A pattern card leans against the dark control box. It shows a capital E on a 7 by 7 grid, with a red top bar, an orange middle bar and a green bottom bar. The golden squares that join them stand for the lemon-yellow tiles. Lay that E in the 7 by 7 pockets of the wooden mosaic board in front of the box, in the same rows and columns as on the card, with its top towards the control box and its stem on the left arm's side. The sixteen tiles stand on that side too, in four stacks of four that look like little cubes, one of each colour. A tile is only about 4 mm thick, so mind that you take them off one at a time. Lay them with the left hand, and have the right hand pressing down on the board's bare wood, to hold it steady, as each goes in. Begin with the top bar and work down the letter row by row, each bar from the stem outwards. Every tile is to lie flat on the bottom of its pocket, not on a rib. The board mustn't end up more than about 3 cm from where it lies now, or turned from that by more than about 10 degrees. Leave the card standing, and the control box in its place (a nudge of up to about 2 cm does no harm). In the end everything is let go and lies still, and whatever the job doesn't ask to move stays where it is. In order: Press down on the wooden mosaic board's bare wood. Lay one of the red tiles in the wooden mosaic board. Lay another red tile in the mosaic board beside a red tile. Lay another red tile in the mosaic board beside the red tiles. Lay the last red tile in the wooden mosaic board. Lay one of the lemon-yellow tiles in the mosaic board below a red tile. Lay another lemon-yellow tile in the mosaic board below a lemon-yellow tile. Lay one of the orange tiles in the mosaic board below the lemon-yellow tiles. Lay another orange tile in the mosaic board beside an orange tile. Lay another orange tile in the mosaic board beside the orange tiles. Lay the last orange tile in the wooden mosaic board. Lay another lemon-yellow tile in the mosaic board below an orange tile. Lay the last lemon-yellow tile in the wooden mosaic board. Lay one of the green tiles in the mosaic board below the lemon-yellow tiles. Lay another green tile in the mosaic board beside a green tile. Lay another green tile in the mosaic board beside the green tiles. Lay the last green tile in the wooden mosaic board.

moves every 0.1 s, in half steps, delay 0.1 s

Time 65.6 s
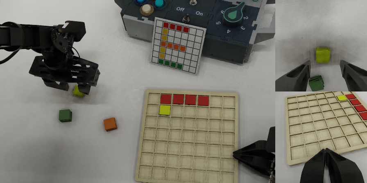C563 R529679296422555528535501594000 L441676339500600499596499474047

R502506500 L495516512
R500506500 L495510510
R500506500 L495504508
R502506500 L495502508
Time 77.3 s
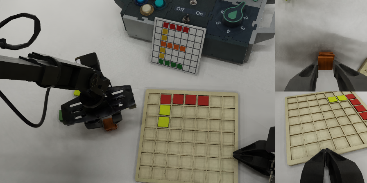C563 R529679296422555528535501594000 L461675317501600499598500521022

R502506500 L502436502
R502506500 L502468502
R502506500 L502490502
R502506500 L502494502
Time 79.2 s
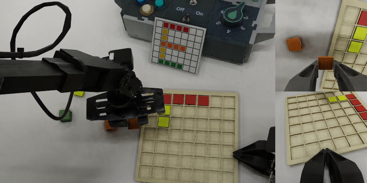C563 R529679296422555528535501594000 L479671312502600500600498501022

R502506500 L539520485498512502490
R502506500 L531516490498512502490
R502506500 L527518490498512500490
R500506500 L529518488500512500490
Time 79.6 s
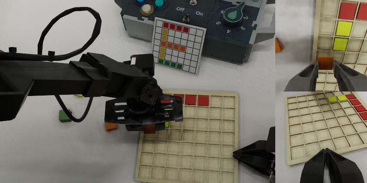C563 R529679296422555528535501594000 L485674311501600499600499494022

R502506500 L527516486500512500490
R502506500 L523514488500510502490
R502506500 L517512491498508502490
R502506500 L510514495
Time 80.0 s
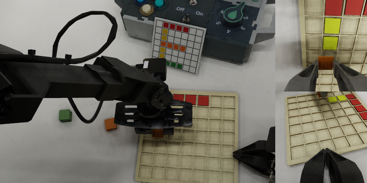C563 R529679296422555528535501594000 L490676310501600500599499488022

R502506500 L506516498
R502506500 L506518500
R500506500 L506518500
R502506500 L504512500
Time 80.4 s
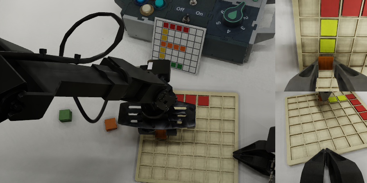C563 R529679296422555528535501594000 L490678310501600499599499488022

R502506500 L502508498
R502506500 L502504496
R502506500 L502504496
R502506500 L502504496
R502506500 L502504496
R502506500 L502504496
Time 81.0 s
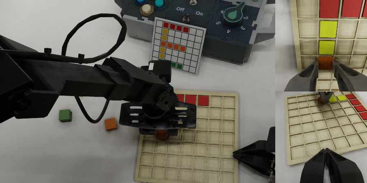C563 R529679296422555528535501594000 L490679310501600499599499487022

R500506500
R502506500
R502506500
R502506500
R500506500 L500500500500500500514
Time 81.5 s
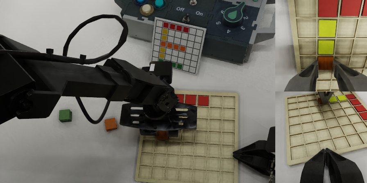C563 R529679296422555528535501594000 L491679310501600499599499487022

R502506500 L498500500500500500506
R502506500
R502506500
R502506500
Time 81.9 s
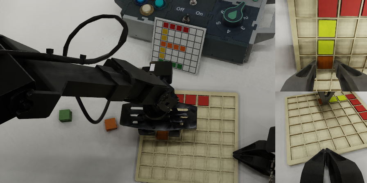C563 R529679296422555528535501594000 L491679310501600499599499487028

R500506500
R502506500
R502506500 L498490500
R500506500 L498480500
R502506500 L474466506500492500520
R502506500 L449458510502482500520
R502506500 L423466515500476500511
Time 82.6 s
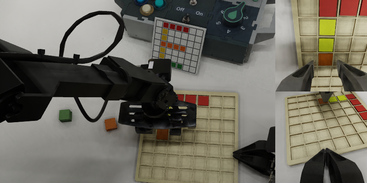C563 R529679296422555528535501594000 L488674311501600499599499490046

R500506500 L413478516500476500500
R502506500 L425490511498480500500
R502506500 L426498509498480500500
R502506500 L426504509500482500500
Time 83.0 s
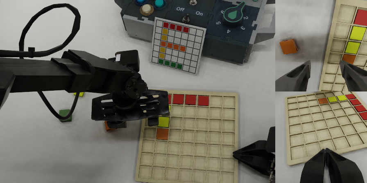C563 R529679296422555528535501594000 L475672314501600499600499502047

R500506500 L428506509500482502500
R502506500 L440512508500484502500
R502506500 L452516503498486500500
R502506500 L460518503498488500500
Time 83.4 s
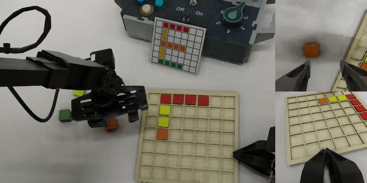C563 R529679296422555528535501594000 L466673316502600501599498511047

R502506500 L464518498498488502500
R500506500 L470518496498490502500
R502506500 L478514494498494502500
R502506500 L484516495496496502500
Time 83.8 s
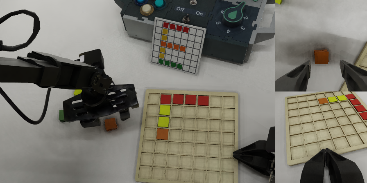C563 R529679296422555528535501594000 L462675317502600501599498516047

R502506500 L490518495
R502506500 L494520498
R502506500 L496520502
R502506500 L496514502
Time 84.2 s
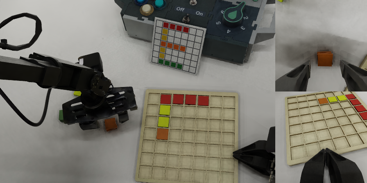C563 R529679296422555528535501594000 L461678317501600499599499516047

R502506500 L496506502
R500506500 L496502504
R502506500 L496502502
R502506500 L496502502
R502506500 L496502502
R500506500
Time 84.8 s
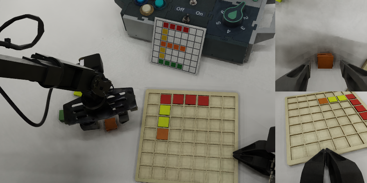C563 R529679296422555528535501594000 L461678317501600499599499517047

R502506500
R502506500
R502506500
R502506500 L500500500500500500467
R502506500 L500500500500500500467
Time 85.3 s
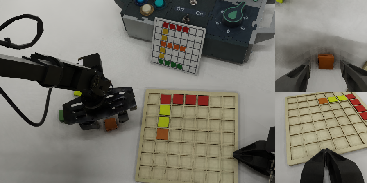C563 R529679296422555528535501594000 L461678317501600499599499517035

R502506500 L500500500500500500479
R502506500 L500500500500500500492
R502506500 L500500500500500500492
R502506500 L500500500500500500492
R502506500 L500492500
R502506500 L500482500
R502506500 L500448500
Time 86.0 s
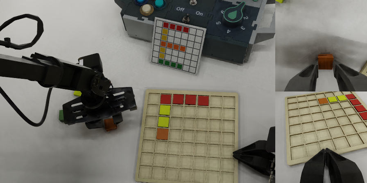C563 R529679296422555528535501594000 L461678317500600499599500517022

R502506500 L502418502
R500506500 L502436502
R502506500 L502468500
R502506500 L502490502
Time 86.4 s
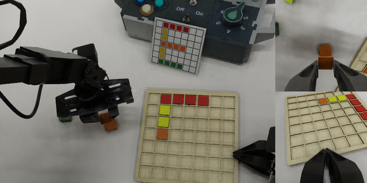C563 R529679296422555528535501594000 L460668317500600499599500517022

R502506500 L502494502
R502506500 L504494502
R502506500 L502496502
R500506500
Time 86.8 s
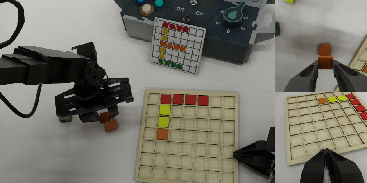C563 R529679296422555528535501594000 L461668317501600499598500517022

R502506500
R502506500
R500506500 L532502494500508498490
R500506500 L559504486500518500490
R502506500 L553506484500516500490
R502506500 L559512480498514500490
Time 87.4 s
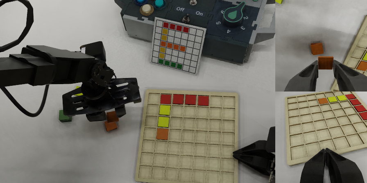C563 R529679296422555528535501594000 L468667316502600500599498510022

R502506500 L563518482498514500490
R502506500 L579520477498516502490
R502506500 L583522476500518502490
R502506500 L581524476500518502490
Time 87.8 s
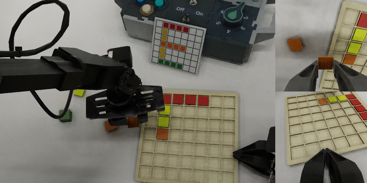C563 R529679296422555528535501594000 L480670313501600500600499502022

R502506500 L573524479498516500490
R502506500 L551520482498512500490
R502506500 L541518485500510502490
R502506500 L537518487500510502490
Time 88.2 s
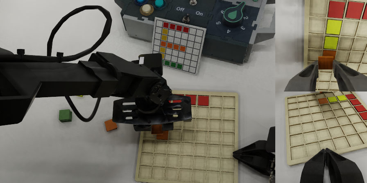C563 R529679296422555528535501594000 L490673310501600499600498494022

R502506500 L535518488500510502490
R502506500 L529516490498508500490
R500506500 L523514490500508500490
R502506500 L520512493500506502490
